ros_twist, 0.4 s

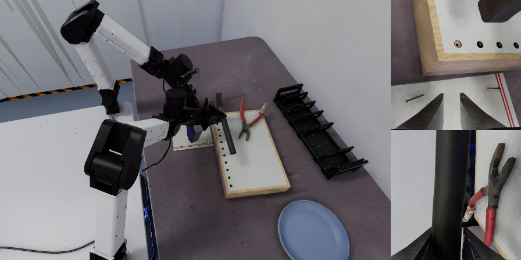R 407 49 136, 97 -9 -20, -19 8 -98, 21. L 350 153 78, 53 -52 -67, -28 -86 43, 12. Camera 209 -374 719, 13 55 -82, 97 -23 0

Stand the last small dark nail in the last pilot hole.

right_twist: {linear: {x: 0.001, y: 0.000, z: 0.002}, angular: {x: 0.00, y: 0.00, z: 0.00}}
right_gripper: {position: 0.000}
left_twist: {linear: {x: -0.027, y: 0.021, z: -0.004}, angular: {x: -0.05, y: 0.51, z: 0.49}}
left_gripper: {position: 0.012}
